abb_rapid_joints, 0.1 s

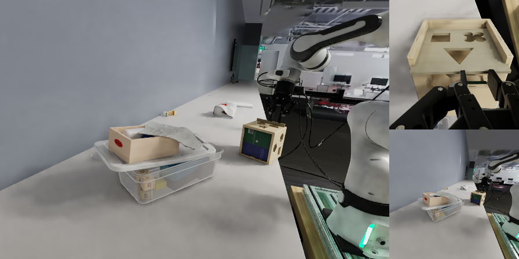R joints 5 -40 -62 -139 -19 110 -104, 228 -324 166, 13 27 -95, -90 44 1, 32. Camera 362 614 358, 23 -93 -29, -96 -26 7
MoveAbsJ [4.9,-40.4,-61.8,-139.4,-18.8,109.8,-103.7], vmax, fine, tool0;
g_MoveTo 32.2;

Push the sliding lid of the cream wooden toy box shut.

MoveAbsJ [5.0,-40.1,-63.4,-140.2,-19.8,111.8,-104.6], vmax, fine, tool0;
g_MoveTo 31.9;
